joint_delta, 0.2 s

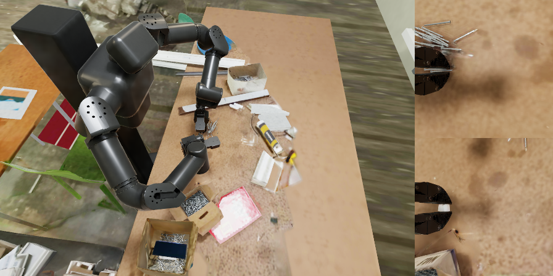R joints -59 -38 89 -108 -132 51 -72, 269 -83 78, 0 0 -100, 58 -81 0, 13. L joints -75 45 -118 -120 75 62 19, 235 185 12, 1 -1 -100, -98 -21 -1, 6. Camera 448 -538 1126, -13 52 -85, 97 24 0

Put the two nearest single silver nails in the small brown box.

R500500500500500500500487 L482510511475531523513494
